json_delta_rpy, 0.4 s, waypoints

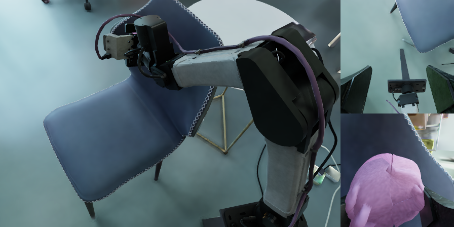R 541 -68 723, 91 20 -35, 38 -13 92, 65. L 280 332 899, 45 -1 -89, 0 -100 1, 87. Camera 31 -6 1162, 47 -16 -87, -19 -98 8

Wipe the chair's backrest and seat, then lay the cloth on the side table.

{"right": {"position": {"x": -76.3, "y": -73.7, "z": 13.9}, "rotation": {"roll": -0.2, "pitch": -2.3, "yaw": -21.8}, "grip": 0.67}, "left": {"position": {"x": 0.0, "y": -0.1, "z": 0.0}, "rotation": {"roll": 0.0, "pitch": 0.0, "yaw": -0.1}}}
